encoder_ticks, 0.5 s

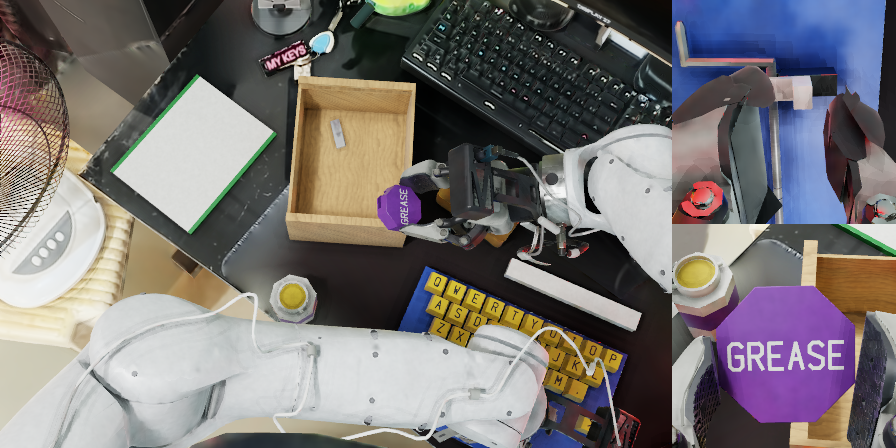R joints 0 -66 -41 -53 -45 -50 -50, 453 -29 192, -17 92 -35, 98 18 0, 49. L joints 29 -103 6 -64 40 -21 -55, 242 -213 59, -10 -34 -94, -97 25 1, 18. Camera 186 4 1079, 25 4 -97, 17 -98 0
2048,1300,1584,1443,1536,1482,1479,49,2377,872,2121,1321,2505,1804,1426,18

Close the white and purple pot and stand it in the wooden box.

2048,1300,1584,1443,1536,1482,1479,38,2339,855,2107,1271,2456,1846,1282,18
